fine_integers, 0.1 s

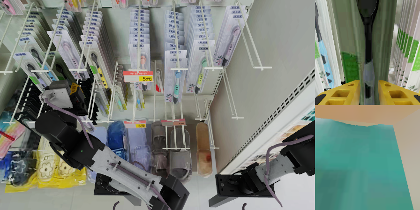R 270 -508 789, 83 -1 -56, -3 -100 -2, 94. L 222 362 819, 99 14 -1, 14 -99 1, 18. Camera -151 80 1371, 49 2 -87, 1 -100 -2
26985,-50816,78896,-27735,481,-14651,9394,22214,36170,81904,-21690,-1601,-21448,1788

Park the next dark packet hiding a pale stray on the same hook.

26986,-50810,78906,-27733,471,-14666,9400,18843,35342,81586,-21391,-2012,-21174,0
